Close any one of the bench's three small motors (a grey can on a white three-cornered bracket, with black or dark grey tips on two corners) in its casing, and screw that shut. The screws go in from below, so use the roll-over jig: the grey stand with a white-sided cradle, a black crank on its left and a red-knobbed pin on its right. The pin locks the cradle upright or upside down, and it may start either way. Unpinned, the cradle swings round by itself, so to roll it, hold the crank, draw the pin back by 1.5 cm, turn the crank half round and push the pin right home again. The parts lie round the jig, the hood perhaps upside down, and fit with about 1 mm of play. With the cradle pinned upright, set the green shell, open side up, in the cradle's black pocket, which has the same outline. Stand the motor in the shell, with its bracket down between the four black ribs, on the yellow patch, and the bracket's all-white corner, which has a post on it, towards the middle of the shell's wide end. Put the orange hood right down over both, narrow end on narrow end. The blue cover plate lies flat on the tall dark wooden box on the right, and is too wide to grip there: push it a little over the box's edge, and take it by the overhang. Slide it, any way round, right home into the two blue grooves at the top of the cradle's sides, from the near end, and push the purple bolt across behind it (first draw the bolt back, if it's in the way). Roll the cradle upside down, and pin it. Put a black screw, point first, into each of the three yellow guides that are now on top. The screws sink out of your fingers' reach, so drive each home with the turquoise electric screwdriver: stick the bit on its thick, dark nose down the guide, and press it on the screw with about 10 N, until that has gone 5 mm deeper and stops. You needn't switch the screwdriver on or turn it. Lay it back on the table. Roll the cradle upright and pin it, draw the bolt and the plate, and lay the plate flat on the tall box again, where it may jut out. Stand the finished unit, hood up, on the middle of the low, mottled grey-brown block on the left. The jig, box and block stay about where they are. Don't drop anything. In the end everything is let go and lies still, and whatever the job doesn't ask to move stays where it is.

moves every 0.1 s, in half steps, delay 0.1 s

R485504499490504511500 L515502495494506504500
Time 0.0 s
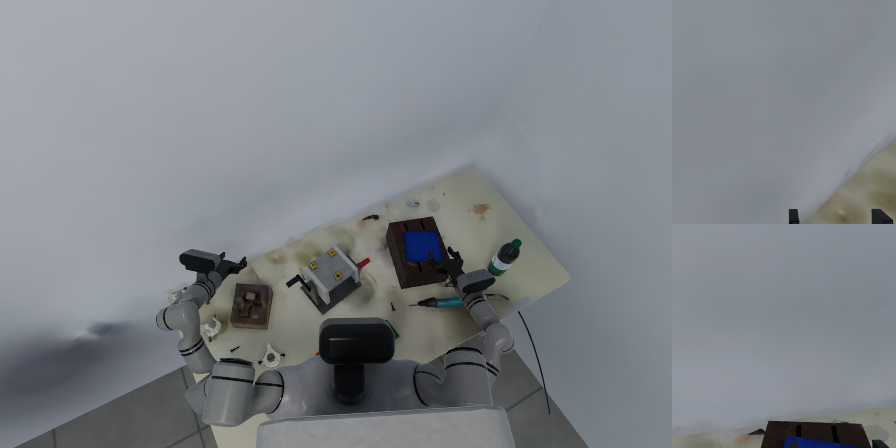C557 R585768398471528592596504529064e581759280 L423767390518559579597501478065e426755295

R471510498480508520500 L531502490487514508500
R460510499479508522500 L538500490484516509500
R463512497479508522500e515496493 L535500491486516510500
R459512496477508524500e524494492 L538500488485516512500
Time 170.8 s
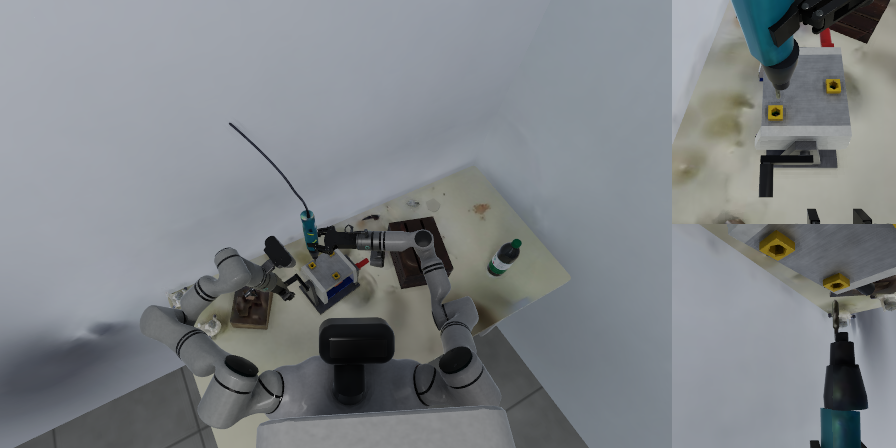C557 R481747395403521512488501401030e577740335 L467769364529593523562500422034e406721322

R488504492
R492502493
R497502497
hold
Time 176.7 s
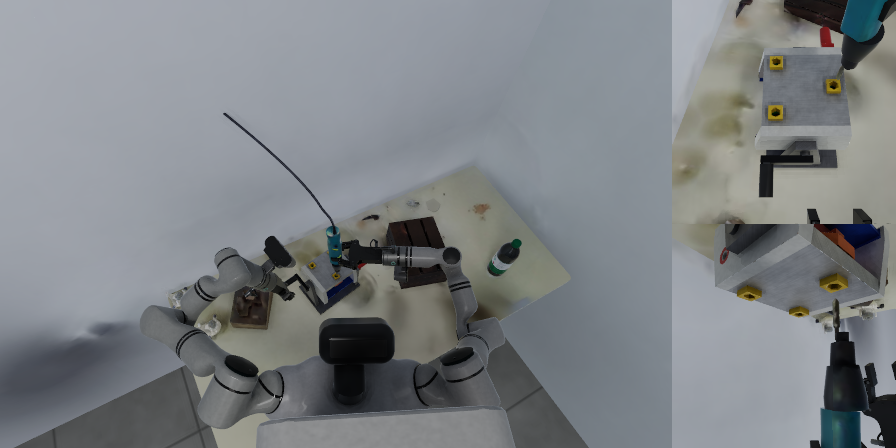C557 R500748384403519513488503401030e593744324 L467769364529593523562500422034e406721322

R500496500
hold
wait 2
R500504500
R500510500499500502490
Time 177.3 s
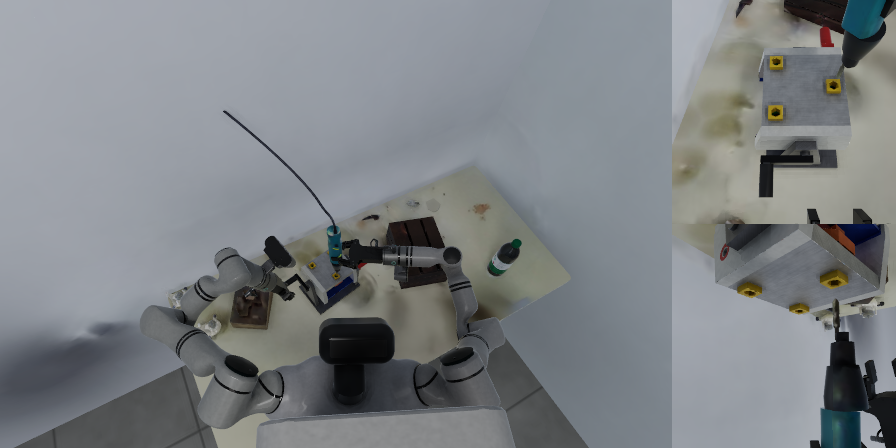C557 R500748384403518513488503401030e593744324 L467769364529593523562500422034e406721322

R500514500
R500514500
R498514499499500502490
R499516497
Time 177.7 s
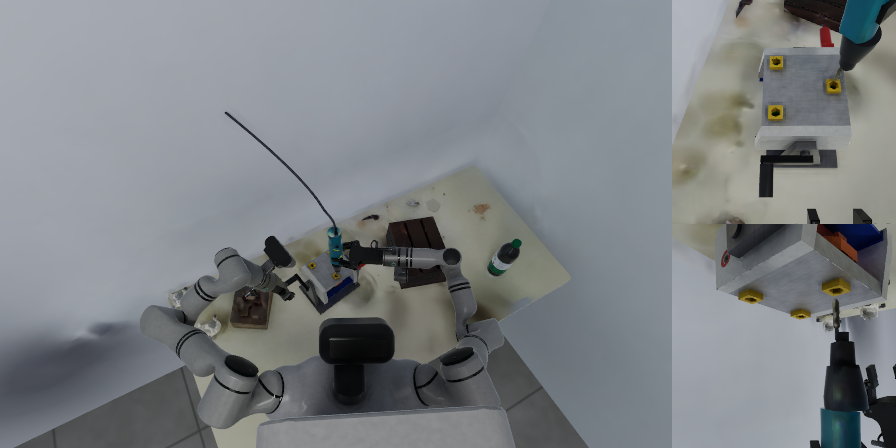C557 R500750384402518513487503401030e592745323 L467769364529593523562500422034e406721322

R499512497
R499512497
R499514497
R497516497
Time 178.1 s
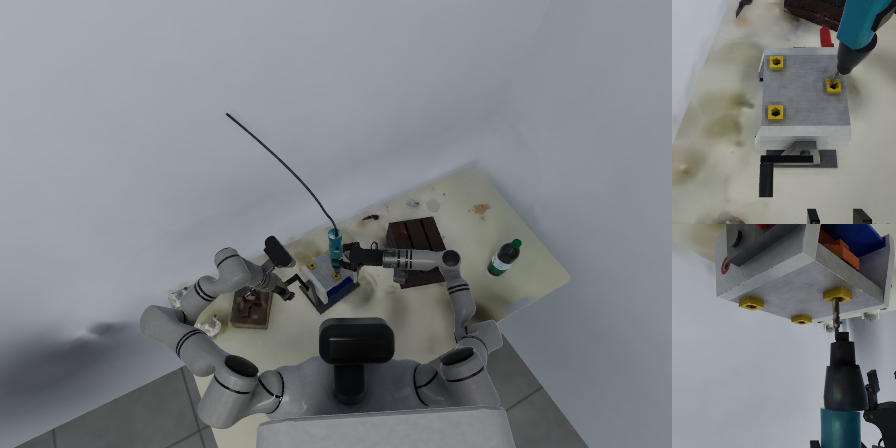C557 R500752385402517513487503401030e591746323 L467769364529593523562500422034e406721322

R497516497
R499518497
R499518497
R497516497
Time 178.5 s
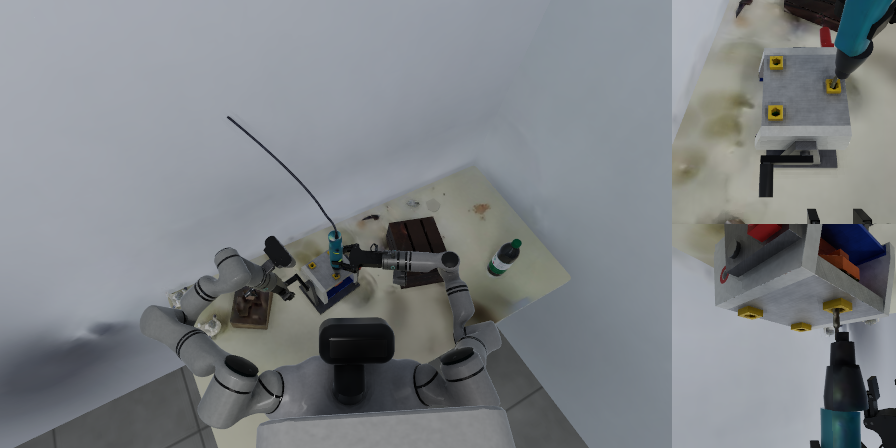C557 R500755384402517513487503401030e591747322 L467769364529593523562500422034e406721322

R497514497
R499514497
R499516497
R499518497
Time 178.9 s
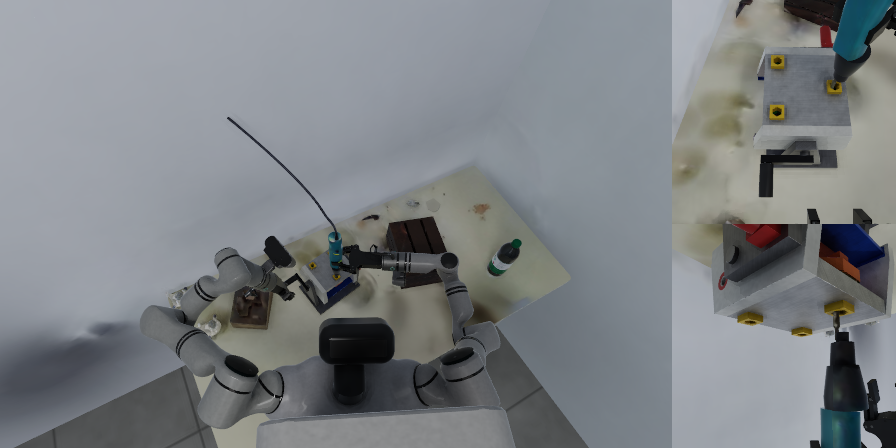C557 R500756384402516513487503401030e590747322 L467769364529593523562500422034e406721322

R499518497
R499518497
R499518497
R499520497
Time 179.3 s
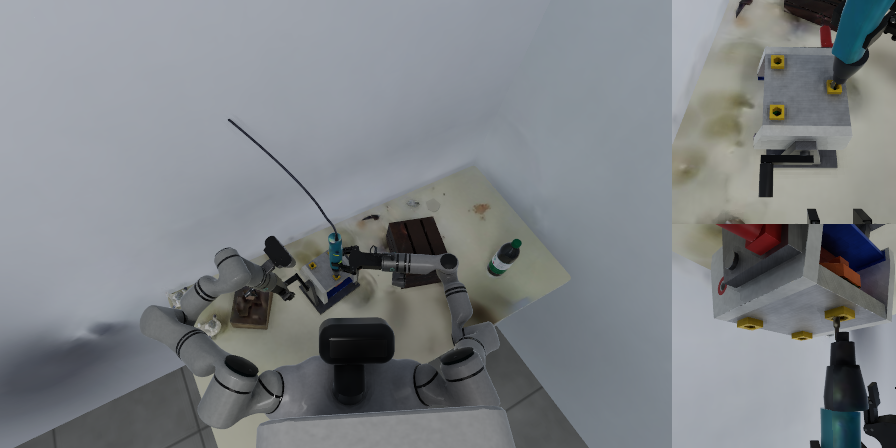C557 R500757384402515513487503401030e590747322 L467769364529593523562500422034e406721322

R500500500500500500490
hold
hold
R501504498
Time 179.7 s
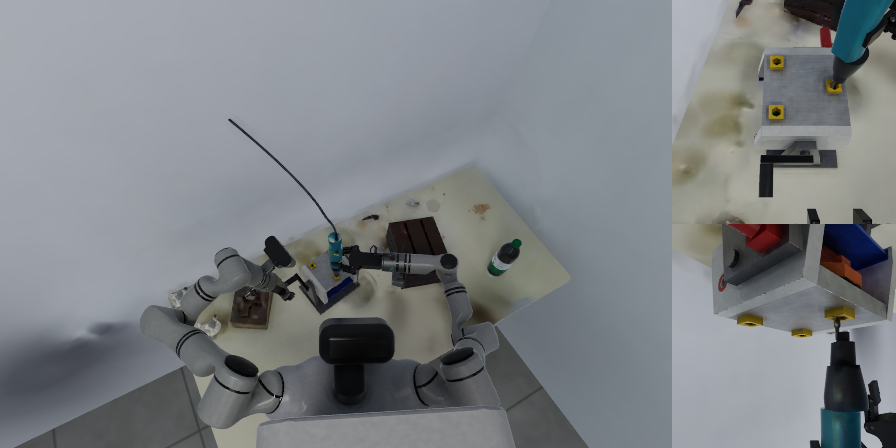C557 R500756384402515513487503401030e590747322 L467769364529593523562500422034e406721322

R501504498
R500504500
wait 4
R501504498
R501504496
R501506496
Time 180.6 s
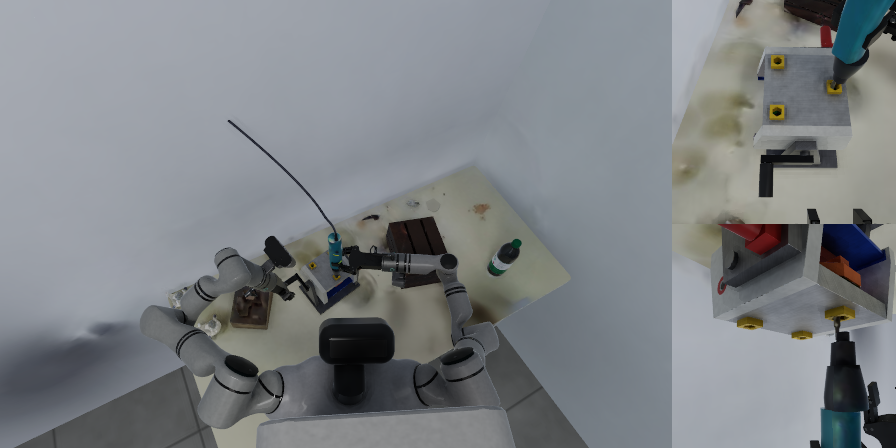C557 R500757384402515513487503401030e590747322 L467769364529593523562500422034e406721322

R501508498
R501510498
R501512498
R501514498
